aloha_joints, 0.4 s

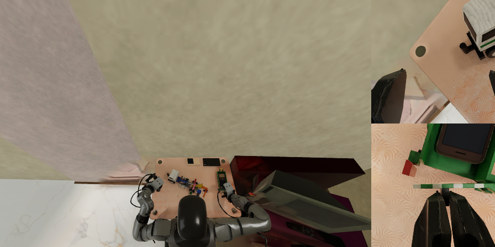R joints -38 -92 72 -17 88 15 -7, 232 -249 45, 45 16 -88, 34 -94 0, 6. L joints -3 44 24 -49 15 56 -63, 275 216 176, 77 -27 -57, -58 -66 -47, 70. Camera -55 50 1145, 64 0 -77, 2 -100 2
[-0.048, 0.767, 0.415, -0.863, 0.266, 0.982, -1.101, 0.88, -0.670, -1.603, 1.255, -0.304, 1.536, 0.259, -0.127, 0.07]

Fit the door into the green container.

[-0.048, 0.767, 0.415, -0.863, 0.266, 0.982, -1.101, 0.89, -0.667, -1.587, 1.257, -0.294, 1.535, 0.255, -0.130, 0.00]
